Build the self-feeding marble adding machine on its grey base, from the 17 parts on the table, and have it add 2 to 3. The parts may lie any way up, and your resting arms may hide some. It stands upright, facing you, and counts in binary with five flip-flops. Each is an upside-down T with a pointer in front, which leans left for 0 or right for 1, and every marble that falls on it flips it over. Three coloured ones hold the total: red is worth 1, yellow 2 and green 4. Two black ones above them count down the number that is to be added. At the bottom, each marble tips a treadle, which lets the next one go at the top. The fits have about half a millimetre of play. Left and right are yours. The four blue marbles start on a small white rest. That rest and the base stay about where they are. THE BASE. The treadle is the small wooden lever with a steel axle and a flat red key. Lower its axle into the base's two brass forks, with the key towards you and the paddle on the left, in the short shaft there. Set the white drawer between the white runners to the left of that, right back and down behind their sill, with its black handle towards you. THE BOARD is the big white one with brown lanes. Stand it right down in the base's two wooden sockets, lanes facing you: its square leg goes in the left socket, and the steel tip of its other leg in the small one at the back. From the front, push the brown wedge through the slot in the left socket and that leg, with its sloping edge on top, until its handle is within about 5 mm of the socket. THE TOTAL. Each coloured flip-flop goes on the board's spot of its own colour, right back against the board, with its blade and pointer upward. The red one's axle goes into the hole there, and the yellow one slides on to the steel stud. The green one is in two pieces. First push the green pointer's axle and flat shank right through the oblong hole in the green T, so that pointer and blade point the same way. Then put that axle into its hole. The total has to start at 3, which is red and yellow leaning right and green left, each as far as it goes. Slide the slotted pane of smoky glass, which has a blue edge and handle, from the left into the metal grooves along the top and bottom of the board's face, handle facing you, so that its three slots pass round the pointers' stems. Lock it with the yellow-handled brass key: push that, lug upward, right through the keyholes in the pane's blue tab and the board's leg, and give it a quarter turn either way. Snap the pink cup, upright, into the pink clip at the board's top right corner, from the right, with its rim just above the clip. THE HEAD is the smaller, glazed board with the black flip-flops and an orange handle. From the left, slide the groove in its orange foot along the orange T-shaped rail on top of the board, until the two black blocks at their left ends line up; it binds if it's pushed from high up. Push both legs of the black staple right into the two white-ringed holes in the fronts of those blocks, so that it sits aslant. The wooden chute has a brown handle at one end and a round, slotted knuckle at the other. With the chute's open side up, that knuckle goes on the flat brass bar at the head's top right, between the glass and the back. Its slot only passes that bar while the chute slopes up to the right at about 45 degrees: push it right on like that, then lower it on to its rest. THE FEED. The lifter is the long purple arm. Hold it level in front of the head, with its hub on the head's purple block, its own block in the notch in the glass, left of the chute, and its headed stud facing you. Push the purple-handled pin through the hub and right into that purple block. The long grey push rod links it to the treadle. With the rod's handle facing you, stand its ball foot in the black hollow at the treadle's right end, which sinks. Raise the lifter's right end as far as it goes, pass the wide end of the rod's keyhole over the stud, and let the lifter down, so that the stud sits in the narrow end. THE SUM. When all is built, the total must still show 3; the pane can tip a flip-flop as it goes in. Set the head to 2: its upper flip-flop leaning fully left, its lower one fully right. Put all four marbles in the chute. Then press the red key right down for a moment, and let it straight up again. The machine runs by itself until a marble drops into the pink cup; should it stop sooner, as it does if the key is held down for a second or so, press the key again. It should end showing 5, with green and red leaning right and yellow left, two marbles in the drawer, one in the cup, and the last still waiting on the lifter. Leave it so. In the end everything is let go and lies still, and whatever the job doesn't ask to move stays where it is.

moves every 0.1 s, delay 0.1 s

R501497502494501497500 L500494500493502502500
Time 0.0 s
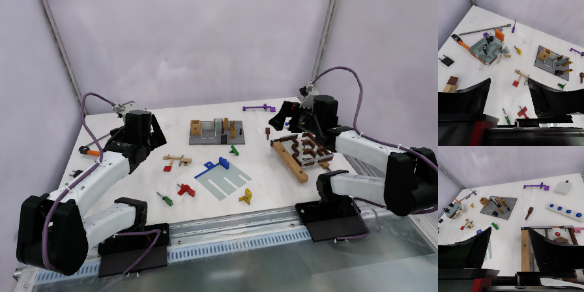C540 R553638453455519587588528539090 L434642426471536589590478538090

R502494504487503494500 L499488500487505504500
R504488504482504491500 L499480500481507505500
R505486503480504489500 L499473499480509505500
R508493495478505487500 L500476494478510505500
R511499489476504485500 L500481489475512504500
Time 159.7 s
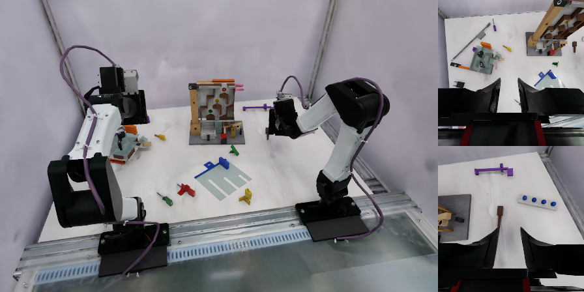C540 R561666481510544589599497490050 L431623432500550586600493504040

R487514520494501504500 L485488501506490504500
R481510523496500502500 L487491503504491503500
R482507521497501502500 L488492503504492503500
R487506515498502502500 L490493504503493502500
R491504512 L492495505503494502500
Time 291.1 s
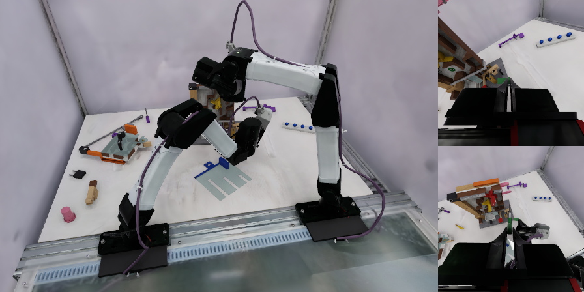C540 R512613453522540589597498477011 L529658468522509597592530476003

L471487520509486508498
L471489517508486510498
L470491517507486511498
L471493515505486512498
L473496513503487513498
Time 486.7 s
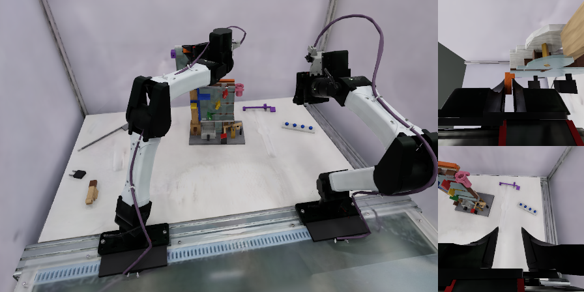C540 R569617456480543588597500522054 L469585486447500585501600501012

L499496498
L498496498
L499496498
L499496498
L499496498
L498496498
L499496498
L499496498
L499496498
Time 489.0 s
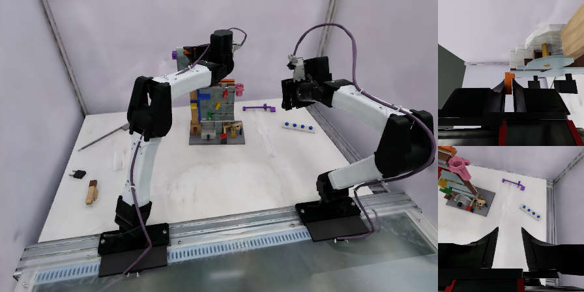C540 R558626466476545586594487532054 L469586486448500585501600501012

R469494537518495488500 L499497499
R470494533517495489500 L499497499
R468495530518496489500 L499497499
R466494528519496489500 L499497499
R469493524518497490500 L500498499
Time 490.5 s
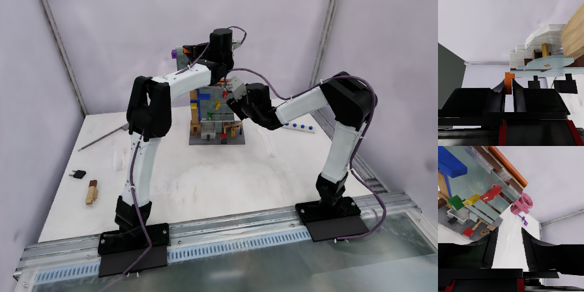C540 R518639481469516594573441534054 L469585486448500585502600501012

R470496492516502497500
R472492490517504498500
R471487489518506500500
R470486488518506501500
R468485487517506501500
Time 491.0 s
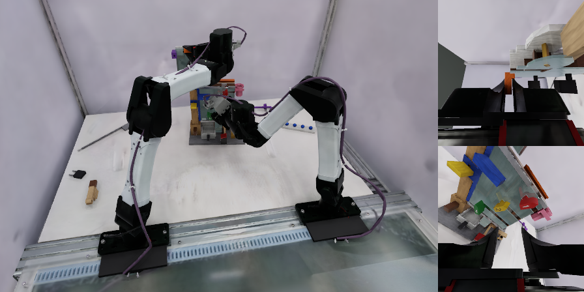C540 R505645476469504595567430525054 L469585486448500585502600501012

R475480490516508503500
R480478493515509504500
R484481493512509505500
R487483494510506504500
R490484495508504504500
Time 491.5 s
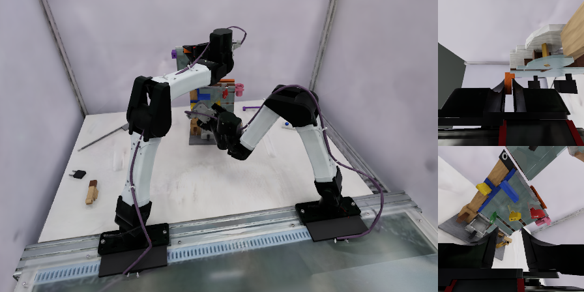C540 R494644472475489596567426509054 L469585486448500585502600501012

R490484496506503504500
R489485496505502504500
R488487496505501504500
R487490495504500503500
R488493496504499502500
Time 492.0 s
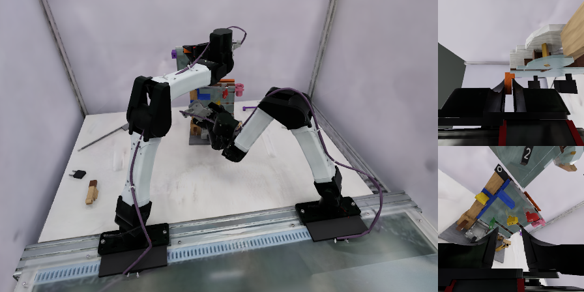C540 R492640471478483596570428503054 L469585486448500585502600501012

R490494496503499502500
R492495497
R493495497
R493495497
R493496497
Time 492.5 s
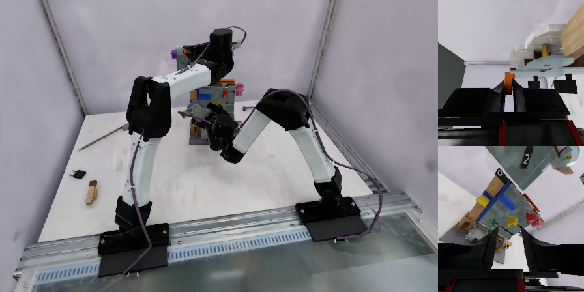C540 R491639471478481596570429502054 L469585486448500585502600501012

R493496497
R494497498
R496499498
hold
hold
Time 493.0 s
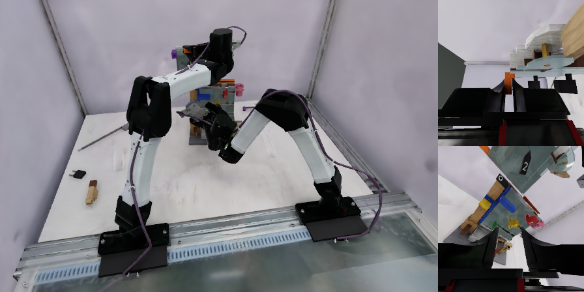C540 R489638470477480595571430502054 L469585486448500585502600501012

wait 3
L503501500
L506501500
L508501500
L509501500
L512502501500501501490
L513505502
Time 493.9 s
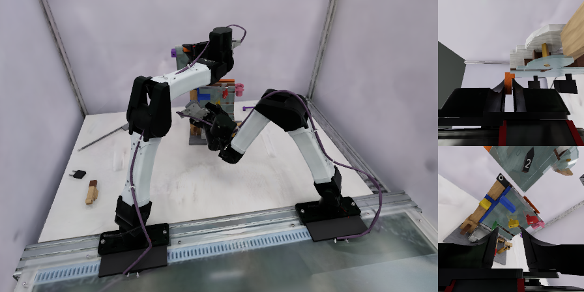C540 R489639470477480595571430502054 L469583485447499585503600503012

L512508503
L509509504
L508509504
L507509504
L507509504
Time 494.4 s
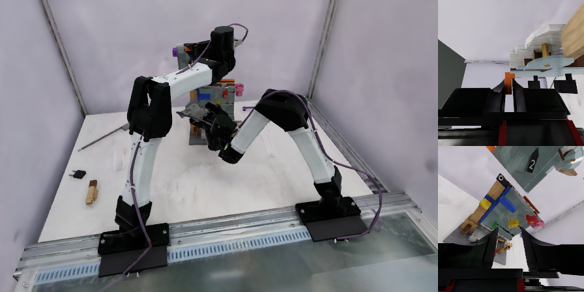C540 R489639470477480595571430502054 L470583485448499585503600504012

L507509504
L506507504
L503504502
hold
L498496499
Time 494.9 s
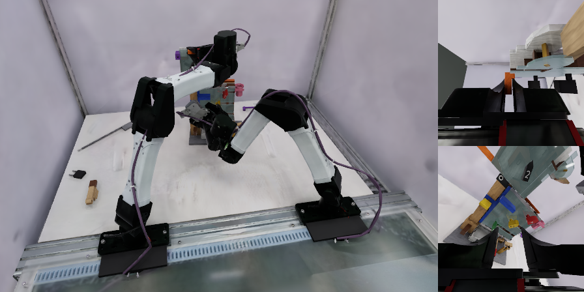C540 R489639470477480595571430502054 L472586486448499585501600501012

L499496499
L499496499
L498496499
L499497499
L499498499
L499498499
L499498499
L499498499
L499498499
L499498499
L499498499
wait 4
L501499499
L504499499
L506499499
L509500500
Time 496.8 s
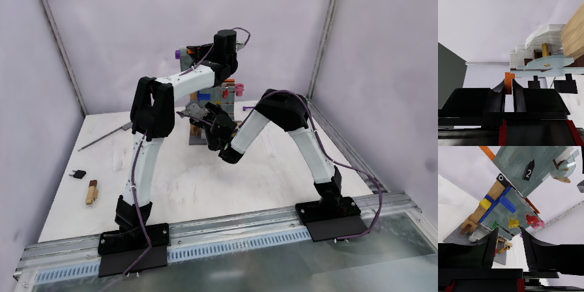C540 R489639470477480595571430502054 L472585486448499585502600502012

L508503500
L507507502
L505511503497500502490
L504512504497499502490
L505512504497500502490
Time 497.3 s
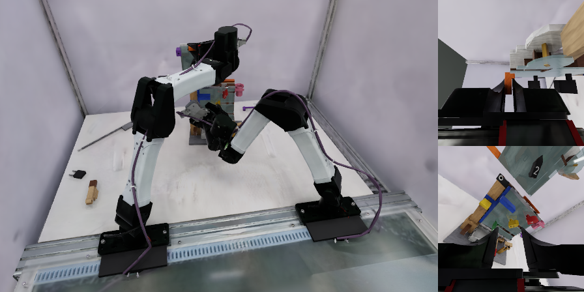C540 R489639470477480595571430502054 L473583485448498585503600504012

L505512504497500502490
L505512504497500502490
L505512504497500502490
L504509503
L502505502
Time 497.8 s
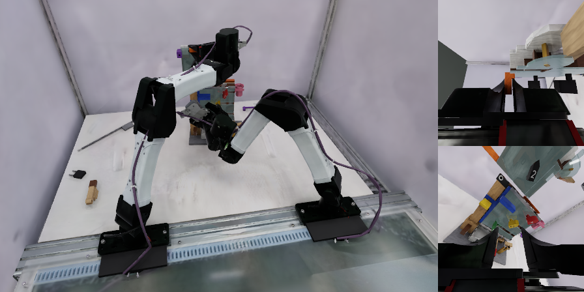C540 R489639470477480595571430502054 L474586486448499585501600502012

hold
L499497499
L499497499
L499497499
L499498499
L499498499
L499498499
L499498499
L499498499
L499498499
L499498499
L499498499
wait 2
L499498499
L501499499
L503499499
L504499500
L506499500
L506500500
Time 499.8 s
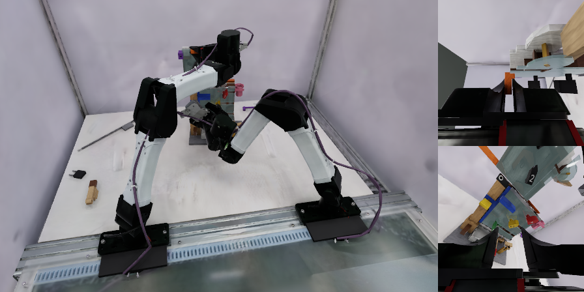C540 R489639470477480595571430502054 L475585486448499586502600502012

L505503501
L503506502
L503507503
L503507503
L503507503
L503507503
L503507503
L502506503
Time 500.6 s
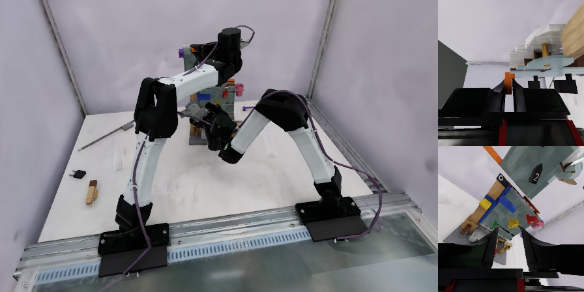C540 R489639470477480595571430502054 L476584486448499585502600503012

L502504502
hold
hold
hold
hold
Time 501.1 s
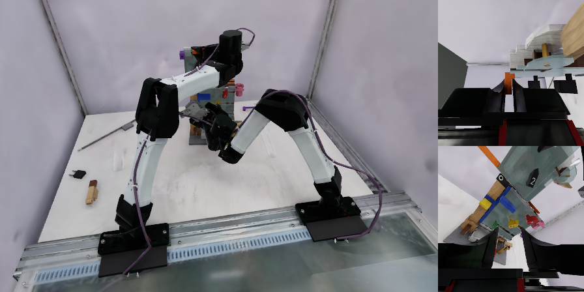C540 R489639470477480595571430502054 L476586486448499585501600501012

L501499500
L502500499
L503500500
L504501500
L503501500
L501502501
L500502501
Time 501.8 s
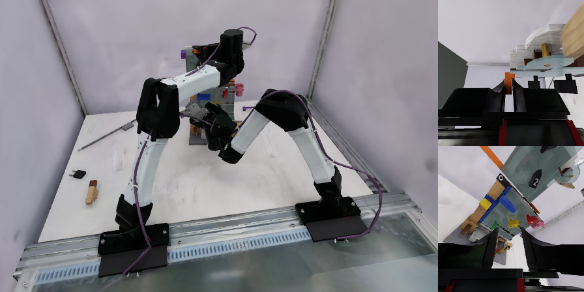C540 R489639470477480595571430502054 L478585486449499586502600502012

L500502501
L500502501
L500502501
L500502501
hold
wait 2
